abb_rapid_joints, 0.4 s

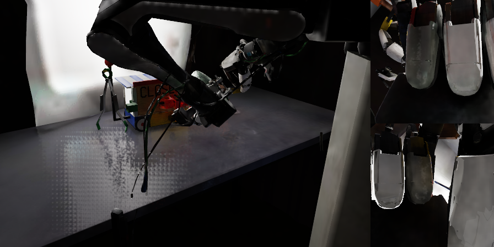R joints -26 -61 42 -86 -68 23, 431 -220 109, 15 10 -98, -98 17 -13, 14, tips 41 90 66, 42 50 71, 27 74 5, 41 73 -7, 56 69 -19. L joints 54 -76 39 152 73 -38, 373 48 88, 31 -36 -88, 64 -60 48, 35, tips 34 -103 74, 36 -43 77, 19 -74 13, 33 -75 -2, 47 -74 -14. Camera -288 583 412, 73 -56 -38, -61 -79 0
T_ROB_R: MoveAbsJ [-26.5,-60.8,42.3,-85.7,-67.6,23.0], vmax, fine, tool0;
T_ROB_R: g_MoveTo 13.5;
T_ROB_R: Set_thumb [41.0,90.1,66.2];
T_ROB_R: Set_index [42.4,49.8,70.9];
T_ROB_R: Set_middle [27.0,73.9,4.6];
T_ROB_R: Set_ring [41.4,72.6,-7.1];
T_ROB_R: Set_little [56.3,69.0,-18.9];
T_ROB_L: MoveAbsJ [54.0,-75.7,39.1,151.8,73.4,-38.2], vmax, fine, tool0;
T_ROB_L: g_MoveTo 34.7;
T_ROB_L: Set_thumb [33.9,-103.0,74.2];
T_ROB_L: Set_index [36.5,-42.8,77.3];
T_ROB_L: Set_middle [19.2,-73.9,13.0];
T_ROB_L: Set_ring [32.6,-75.1,-2.5];
T_ROB_L: Set_little [46.8,-74.4,-14.4];

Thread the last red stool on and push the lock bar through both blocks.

T_ROB_R: g_MoveTo 0.0;
T_ROB_R: Set_thumb [41.2,90.6,66.2];
T_ROB_R: Set_index [42.4,49.7,70.9];
T_ROB_L: MoveAbsJ [52.5,-64.0,38.7,145.5,73.5,-59.5], vmax, fine, tool0;
T_ROB_L: g_MoveTo 0.0;
